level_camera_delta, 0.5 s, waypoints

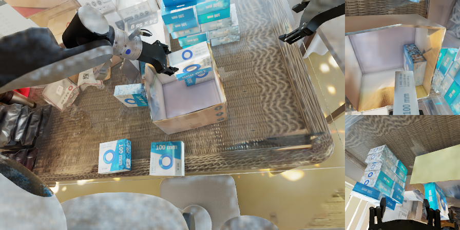R 179 400 366, -45 77 46, -49 22 -84, 69. L -133 444 355, 42 86 27, -17 -22 96, 45. Camera 718, -26 89 37, 96 28 0

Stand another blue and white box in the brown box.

R500500500500500500500 L502604508499500501455
